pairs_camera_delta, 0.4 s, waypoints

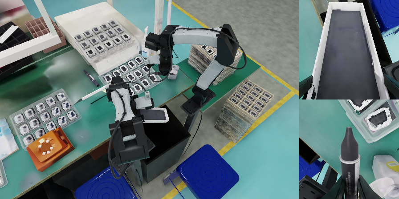R 77 -143 1018, 0 54 84, 2 -84 54, 17. L -44 66 923, 42 36 83, 24 84 -49, 79. Camera 912, 0 -54 -84

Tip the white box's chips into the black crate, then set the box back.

R: position x=+0 y=+0 z=+0 grip=-17 | L: position x=+4 y=-67 z=+42 rotation rx=+8.3 ry=+12.2 rz=-21.3 grip=-41
